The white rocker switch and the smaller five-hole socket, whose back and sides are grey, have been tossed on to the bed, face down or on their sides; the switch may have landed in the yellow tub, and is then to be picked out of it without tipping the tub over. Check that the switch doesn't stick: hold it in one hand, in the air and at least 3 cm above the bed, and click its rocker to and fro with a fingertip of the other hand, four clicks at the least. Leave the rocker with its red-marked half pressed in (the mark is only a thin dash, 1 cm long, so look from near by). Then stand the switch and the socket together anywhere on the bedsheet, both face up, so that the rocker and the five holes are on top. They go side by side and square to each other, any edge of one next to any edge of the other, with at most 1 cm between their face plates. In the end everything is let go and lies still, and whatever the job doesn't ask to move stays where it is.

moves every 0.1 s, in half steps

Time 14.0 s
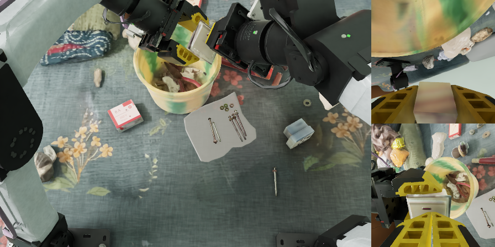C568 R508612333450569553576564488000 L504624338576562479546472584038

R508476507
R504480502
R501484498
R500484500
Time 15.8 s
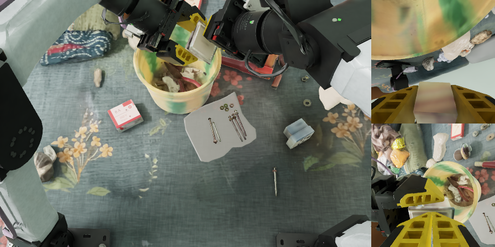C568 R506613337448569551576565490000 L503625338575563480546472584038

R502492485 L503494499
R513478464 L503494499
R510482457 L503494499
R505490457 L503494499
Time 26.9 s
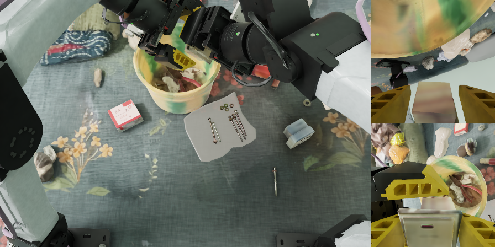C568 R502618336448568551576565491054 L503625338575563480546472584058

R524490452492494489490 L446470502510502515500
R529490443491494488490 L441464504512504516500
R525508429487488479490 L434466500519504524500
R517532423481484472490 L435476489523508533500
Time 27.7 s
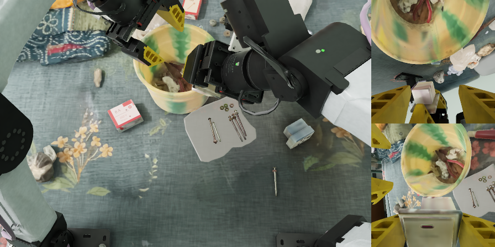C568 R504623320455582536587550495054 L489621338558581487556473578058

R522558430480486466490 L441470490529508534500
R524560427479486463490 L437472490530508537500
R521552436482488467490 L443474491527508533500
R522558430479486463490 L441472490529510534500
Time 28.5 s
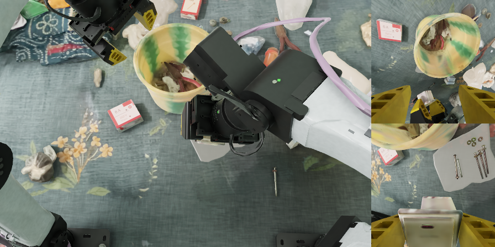C568 R505636302473595516596526505054 L474616336531595504569474568058

R529556436480488462490 L446484491525510534500
R530560432478490461490 L442482493525510537500
R534560430479490459490 L438482493528510541500
R533554436482492463490 L444484494524508536500
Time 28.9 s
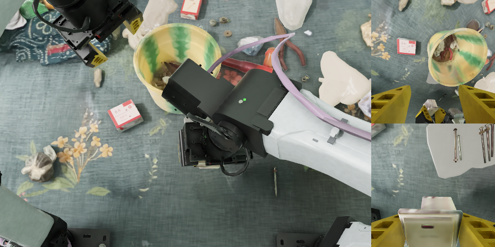C568 R504644293485599506598514512054 L467615334516598513575480563058

R533566445484494466490 L460484498520506525500
R534570459487498470490 L473486503514504517500
R530574466489498474490 L485492503509504512500
R523554479493500480490 L489490503508504507500
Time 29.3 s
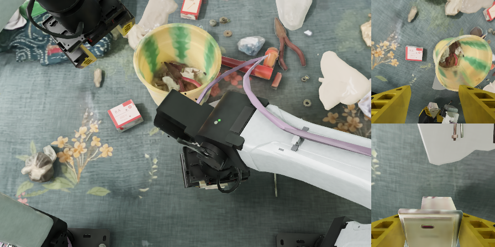C568 R507654286496600499599505516054 L463614334510598517577482561058

R517544489496502486490 L492490502508502507500
R515538494499502490490 L492490502506502506500
R516542493500502488490 L492490502507502504500
R518538492498502487490 L495492502505502503500
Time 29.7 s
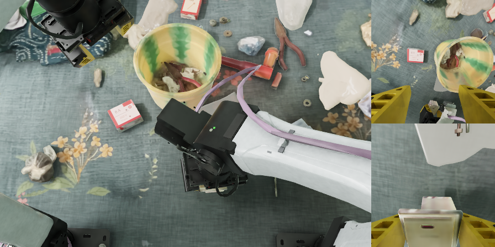C568 R507660286496600499599504516054 L463613334508598518578483560058

R517532494500502488490 L497492501
R516526495499502490490
R517526494499502490490
R520524493498502487490
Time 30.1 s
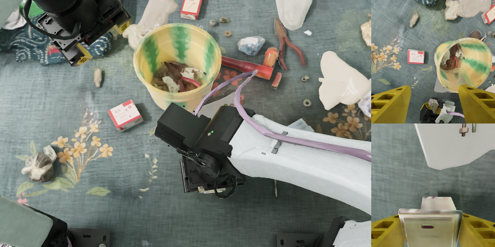C568 R506663286495600499599505516054 L462612334507598520578482560058

R521524491498502487490
R521524491498502487490
R521520491498502487490
R523516492496502486490
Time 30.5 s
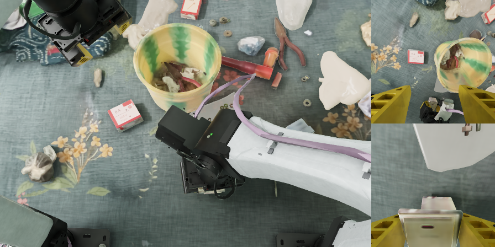C568 R506665286495600500599505516054 L462612334507598520578482560058

R521512491496502486490
R524510490496502486490
R524508490496502486490
R524508490498502487490
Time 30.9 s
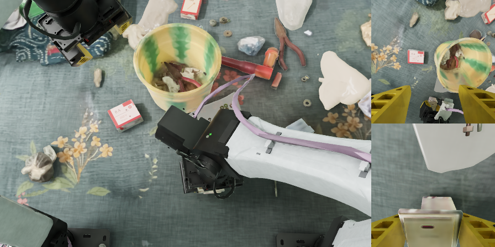C568 R506665286496600500599504516054 L462612334507598520578482560058

R524508490498502487490
R519506490497502489490
R514504492498502492490
R507502495
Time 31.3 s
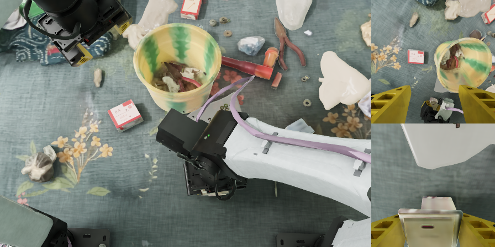C568 R508666285500600498599500515054 L462612334507598520578482560058

R504498497
hold
hold
hold
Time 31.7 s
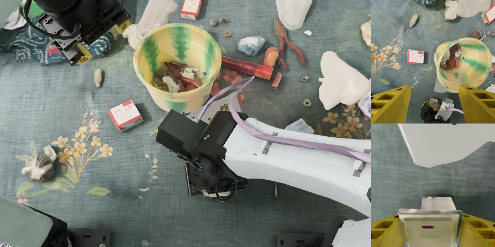C568 R509666285501600498599499515054 L462612334507598520578482559058

hold
hold
R497498501499500502517
R497498501499500502517
R497498501499500502513
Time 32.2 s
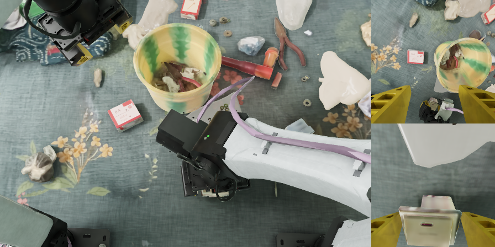C568 R509666285501600498599499515069 L462612334507598520578482560058

hold
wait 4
R499450502
R501402503501498503500
R525372514502496517500
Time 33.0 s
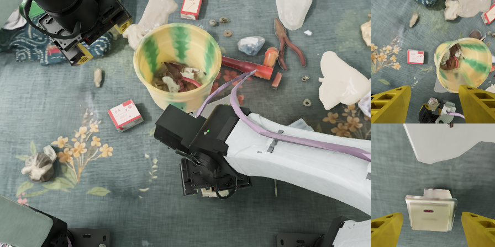C568 R508659286500600498599501515070 L462612334507598520578482560058

R550366521503494531500
R581404519501492535500
R583436516501486535500
R562472504501482528500
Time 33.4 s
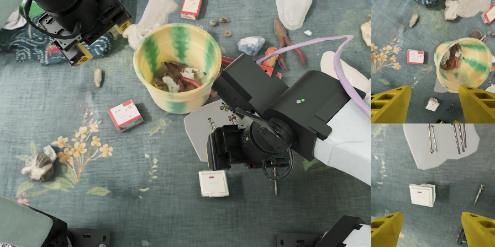C568 R520642292480598505597519512070 L462612334507598520578482560058

R556488506509478530500
R557492513520476534500
R561494522533476536500
R559494530544476536500
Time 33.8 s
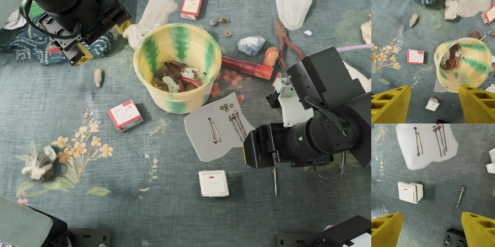C568 R534641293467594511594531515070 L462612334507598520578482560058

R549500536552472531500
R545504539557472525500
R541506541563472519500
R542508544567472512500
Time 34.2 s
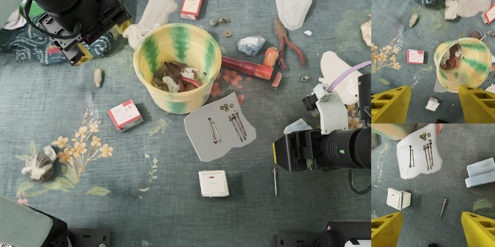C568 R545644297457585530590537525070 L462612334507598520578482560058

R541512546571474505500
R541516546572476498500
R537518545568478492500
R532514545564480487500
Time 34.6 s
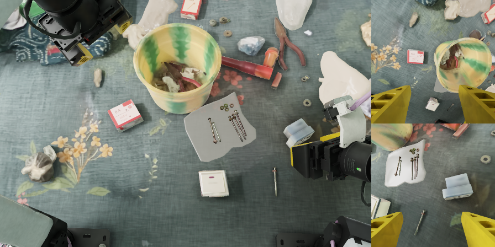C568 R553650300456575550589528537070 L462612334507598520578482560058

R527508542558482486500
R515496535546484491500
R514492533542486491500
R511494529536488492500
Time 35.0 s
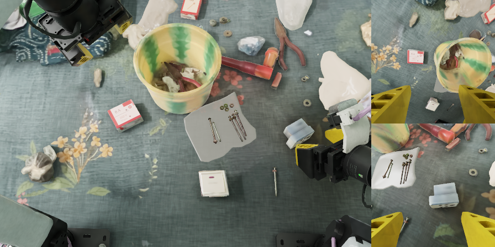C568 R557653303458568560588516544070 L462612334507598520578482560058

R514500524532492492500
R512500520528492495500
R511498522526492494500
R510500519525494496500
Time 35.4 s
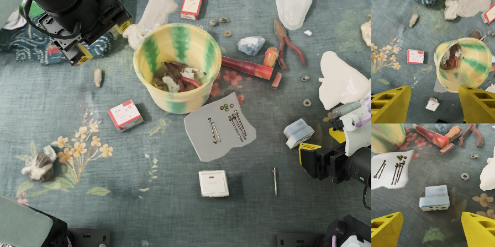C568 R560655305459564566588509546070 L462612334507598520578482560058

R508500518525494496500
R507498516523494496500
R503494515520494497500
R499490513514494499500
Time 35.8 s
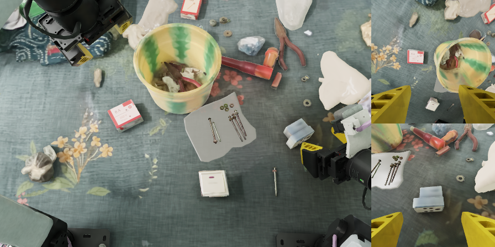C568 R561656306460561569588505546070 L462612334507598520578482560058

R497492510512494500500
R497492510511494501500
R497492510509496500500
R497494505506496501500
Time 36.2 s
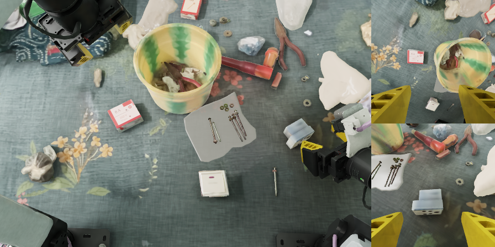C568 R561655307459558570588503548070 L462612334507598520578482560058

R498496504
hold
hold
hold
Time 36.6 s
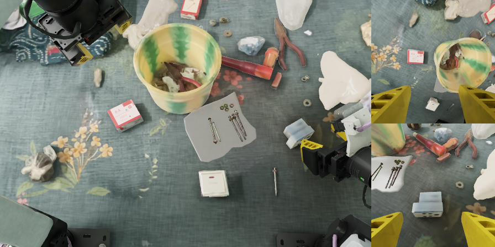C568 R561654307458557571587503549070 L462612334507598520578482560058

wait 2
R493526505
R486546508496500500500
R487550511
R493538521
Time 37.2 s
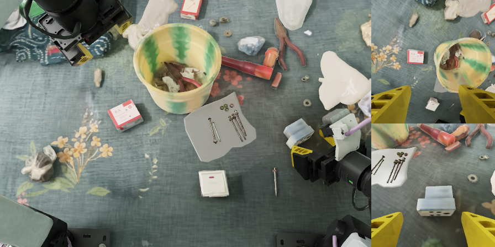C568 R557662306455559567586508551070 L462612334507598520578482560058

R503524531504506493500
R505518532504506493500
R507516529504508493500
R509506525506508494500
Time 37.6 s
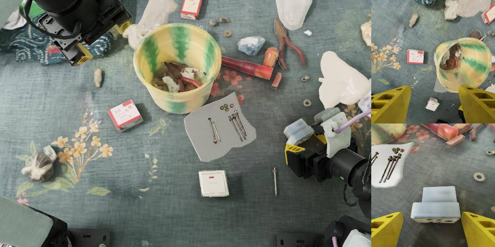C568 R556667309455560566586509551070 L462612334507598520578482560058

R508504523506506494500
R507502524506506494500
R503506524503506495500
R501506523503506495500
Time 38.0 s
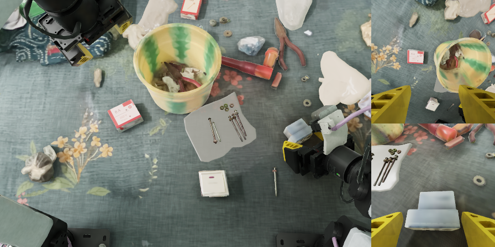C568 R555668311455559567586507551070 L462612334507598520578482560058

R502508522503506495500
R506504517503506495500
R509496516503506495500
R508496514503506495500
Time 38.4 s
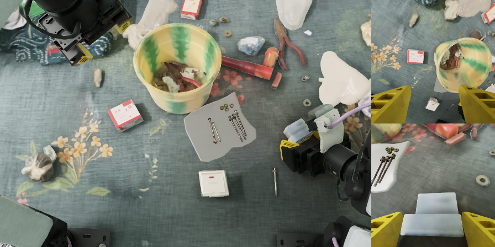C568 R555669312455559567586508550070 L462612334507598520578482560058

R508496511503504495500
R506496510503504495500
R507498508500504496500
R506498506
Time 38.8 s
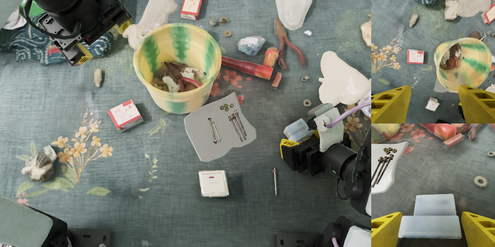C568 R555669312457560568587506550070 L462612334507598520578482560058

R506498506
R504496505
R502496505
R500496504
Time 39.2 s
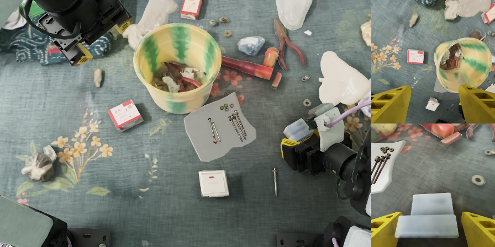C568 R555669313458560568587506549070 L462612334507598520578482560058

R500496504
R501496503
R501496503
hold
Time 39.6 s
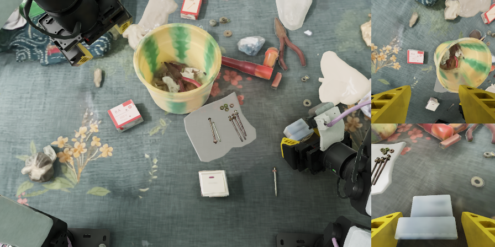C568 R555669313458560568587505549070 L462612334507598520578482560058

hold
hold
hold
R498500499500500500461
R500500500500500500461
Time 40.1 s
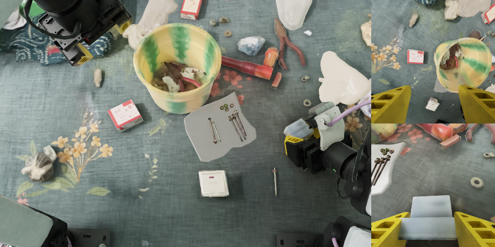C568 R556669313458560568587505549049 L462612334507598520578482560058

R500500500500500500479
R500500500500500500486
R500500500500500500486
R500500500500500500486
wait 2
R496452498498498499490
R493404496499496497490
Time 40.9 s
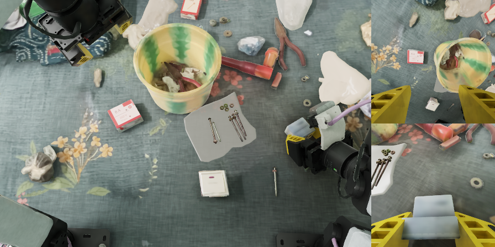C568 R556664314459559569587504549046 L462612334507598520578482560058

R471392486494488483490
R446426461477480476490
R431480435457478470490
R441508429451484461490
